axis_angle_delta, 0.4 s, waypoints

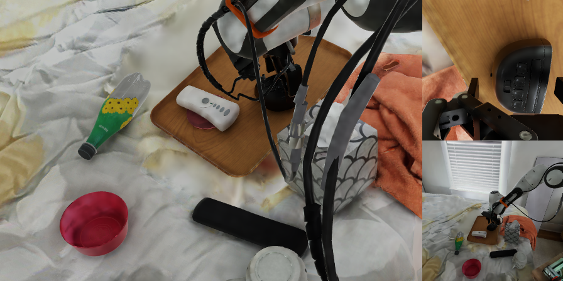R 617 321 30, -1 1 -100, 88 47 -1, 88. Camera -122 205 862, 57 23 -79, 13 -97 -18

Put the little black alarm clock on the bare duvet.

position: 0.4 0.4 -2.9; rotation: 0.62 -0.69 -0.37 0.5; gripper: 8.8
